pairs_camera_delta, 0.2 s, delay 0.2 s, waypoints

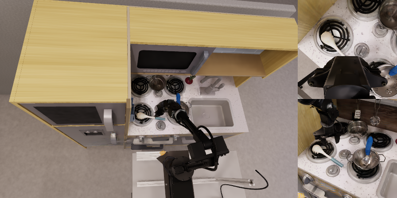R 52 58 882, -31 18 94, 70 -63 35, 33. Camera 1005, 13 -37 -92

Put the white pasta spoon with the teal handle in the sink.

position x=+0 y=+12 z=+22 rotation rx=+2.9 ry=-7.9 rz=-13.8 grip=-1
